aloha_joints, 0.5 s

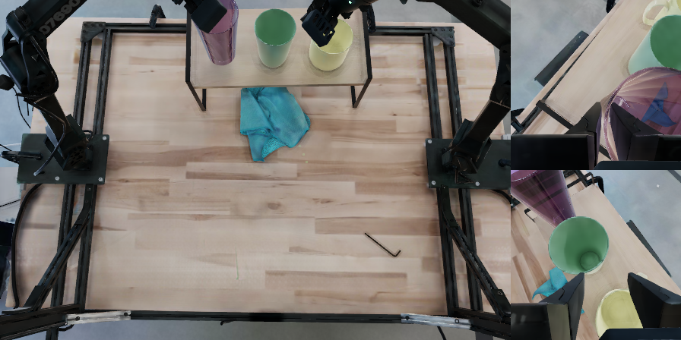R joints -32 102 114 -67 -5 2, 217 -78 314, 22 52 -82, 86 -51 -9, 38. L joints 39 103 117 -77 4 -1, 244 124 307, 22 -41 -88, -80 -60 8, 6. Camera -263 23 1019, 23 0 -97, 1 -100 0
[0.674, 1.794, 2.046, -1.341, 0.068, -0.010, 0.07, -0.551, 1.781, 1.994, -1.178, -0.084, 0.031, 0.48]

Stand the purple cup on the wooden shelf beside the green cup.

[0.678, 1.767, 1.962, -1.277, 0.073, -0.008, 0.00, -0.551, 1.781, 1.994, -1.178, -0.084, 0.031, 0.50]
